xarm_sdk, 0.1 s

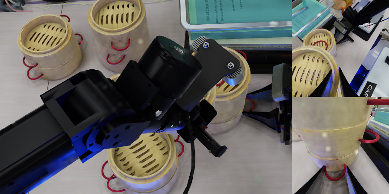R 386 -150 23, 18 94 -28, 98 -19 -2, 41. L 270 -33 223, 41 -50 -76, -77 -64 0, 14. Camera 1 0 725, 50 10 -86, 3 -100 -9
right.set_servo_cartesian([386.3, -150.2, 23.5, -176.4, -73.5, 75.6])
right.set_gripper_position(401)
left.set_servo_cartesian([269.6, -32.5, 222.6, 180.0, -40.1, -50.6])
left.set_gripper_position(139)

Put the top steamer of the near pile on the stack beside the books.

right.set_gripper_position(320)
left.set_servo_cartesian([291.8, -51.9, 226.3, 180.1, -39.6, -49.8])
left.set_gripper_position(0)
